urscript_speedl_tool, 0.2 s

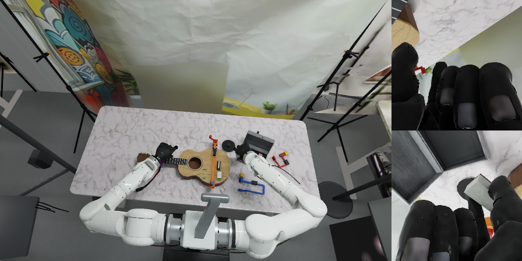R 286 1275 553, -25 97 -2, 8 0 -100, 23, tips 20 -137 207, 31 -154 192, 12 -122 113, 25 -126 115, 25 -115 98. L -146 1254 564, 43 88 18, 31 -34 89, 34, tips -18 146 192, -6 180 196, -9 130 109, -4 126 98, 9 126 85. Camera 1416, 0 87 50, 100 0 0

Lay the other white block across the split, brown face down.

speedl(in_tool([-0.124, 0.043, 0.020, -0.21, -0.04, -0.69]), a=5) # right
rq_move(255) # right
set_thumb([0.000, 0.000, 0.000]) # right
set_index([0.000, 0.000, 0.000]) # right
set_middle([0.000, 0.000, 0.000]) # right
set_ring([0.000, 0.000, 0.000]) # right
set_little([0.000, 0.000, 0.000]) # right
speedl(in_tool([0.000, 0.000, 0.000, 0.00, 0.00, 0.00]), a=5) # left
rq_move(155) # left
set_thumb([0.000, 0.000, 0.000]) # left
set_index([-0.003, 0.005, 0.002]) # left
set_middle([0.000, 0.000, 0.000]) # left
set_ring([0.000, 0.000, 0.000]) # left
set_little([0.000, 0.000, 0.000]) # left
